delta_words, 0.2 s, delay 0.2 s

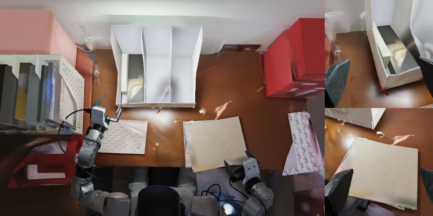R 276 993 -1, -32 59 74, 93 4 37, 82. L -210 1023 213, 28 32 91, 96 -7 -27, 82. Camera 1176, 0 98 19, 100 0 0

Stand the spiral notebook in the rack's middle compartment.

L right 4 down 18 near 17 tipnear 6 ccw 2 tipleft 2 close 25
